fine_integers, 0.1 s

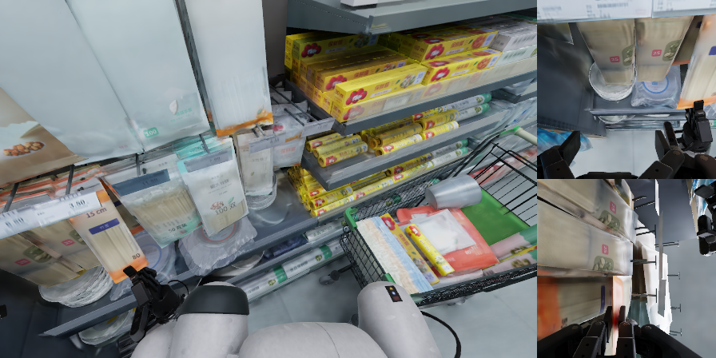R 436 166 249, 50 26 83, -86 1 52, 12. L 353 352 407, 50 -1 -86, -2 -100 0, 89. Camera 68 -83 856, 62 -27 -74, -41 -91 -1
43590,16567,24871,2209,6312,15851,1203,35310,35245,40745,30251,-289,8189,8873

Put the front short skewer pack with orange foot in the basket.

40605,16526,25425,2197,6309,15839,0,35309,35244,40745,30251,-289,8189,8878
